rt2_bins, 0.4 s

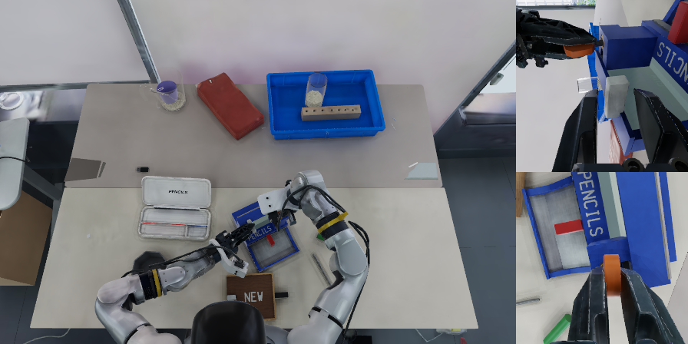R 329 -123 130, -8 33 -94, 98 22 0, 8. L 294 -43 117, 54 -82 -21, -11 18 -98, 25. Camera 36 -45 1039, 42 -3 -91, -7 -100 0

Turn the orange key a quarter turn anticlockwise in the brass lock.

0 129 128 128 103 122 181 248 128 128 128 128 128 128 180
